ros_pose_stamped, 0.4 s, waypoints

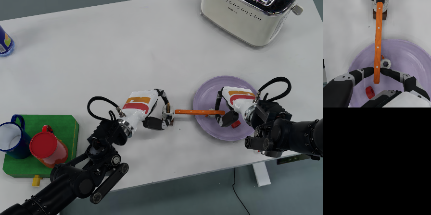R 454 -197 63, 2 43 -90, 99 -16 -5, 9, tips -8 116 202, -9 149 204, -16 119 145, -37 124 145, -55 128 144. L 481 -66 65, -12 -69 -71, 98 -21 4, 30, tips -16 119 185, -11 177 185, 1 134 131, 21 141 129, 39 150 128. Camera 148 9 948, 37 -7 -93, -18 -98 0
right_pose: {position: {x: 0.4537, y: -0.1965, z: 0.0628}, orientation: {x: -0.746, y: -0.628, z: -0.151, w: 0.163}}
right_gripper: {position: 0.0089}
right_thumb: {thumb_x: -0.0077, thumb_y: 0.1158, thumb_z: 0.2021}
right_index: {index_x: -0.0086, index_y: 0.1494, index_z: 0.2042}
right_middle: {middle_x: -0.0161, middle_y: 0.1189, middle_z: 0.1446}
right_ring: {ring_x: -0.0365, ring_y: 0.1235, ring_z: 0.1448}
right_little: {little_x: -0.0549, little_y: 0.1281, little_z: 0.1442}
left_pose: {position: {x: 0.4809, y: -0.0655, z: 0.0649}, orientation: {x: 0.724, y: 0.577, z: -0.282, w: 0.252}}
left_gripper: {position: 0.0296}
left_thumb: {thumb_x: -0.0162, thumb_y: 0.1192, thumb_z: 0.1846}
left_index: {index_x: -0.0112, index_y: 0.1770, index_z: 0.1853}
left_middle: {middle_x: 0.0012, middle_y: 0.1342, middle_z: 0.1311}
left_ring: {ring_x: 0.0207, ring_y: 0.1410, ring_z: 0.1294}
left_little: {little_x: 0.0386, little_y: 0.1498, little_z: 0.1282}

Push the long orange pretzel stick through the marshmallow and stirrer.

right_pose: {position: {x: 0.4564, y: -0.1840, z: 0.0634}, orientation: {x: -0.746, y: -0.628, z: -0.152, w: 0.163}}
right_gripper: {position: 0.0000}
right_thumb: {thumb_x: -0.0077, thumb_y: 0.1156, thumb_z: 0.2021}
right_index: {index_x: -0.0086, index_y: 0.1495, index_z: 0.2043}
right_middle: {middle_x: -0.0161, middle_y: 0.1190, middle_z: 0.1445}
left_pose: {position: {x: 0.4810, y: -0.0653, z: 0.0648}, orientation: {x: 0.724, y: 0.577, z: -0.281, w: 0.252}}
left_gripper: {position: 0.0211}
left_thumb: {thumb_x: -0.0162, thumb_y: 0.1184, thumb_z: 0.1847}
